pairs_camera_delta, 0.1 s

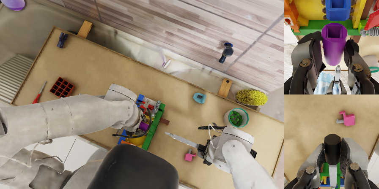R 222 191 881, 0 21 98, -39 90 -19, 21. L -6 107 900, 24 30 92, 40 -90 19, 28. Camera 1060, 0 -21 -98

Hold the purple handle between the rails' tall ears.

R: position x=+0 y=+0 z=+0 rotation rx=+0.0 ry=+0.0 rz=+0.1 grip=-21 | L: position x=+4 y=-4 z=-1 rotation rx=+0.1 ry=+0.1 rz=-0.2 grip=-28
